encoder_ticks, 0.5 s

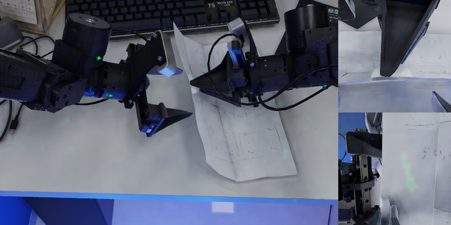R joints 7 110 56 0 -66 33, 353 -88 89, 8 94 -34, 1 -34 -94, 9. L joints -34 120 63 20 41 26, 354 -58 66, 14 -89 -43, -98 -17 3, 88. Camera -36 -42 632, 53 0 -85, 1 -100 0
2128,3299,2686,2047,1293,2425,9,1663,3415,2762,2281,2513,2348,88

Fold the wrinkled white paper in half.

2127,3299,2689,2054,1270,2422,0,1662,3415,2764,2276,2524,2353,88
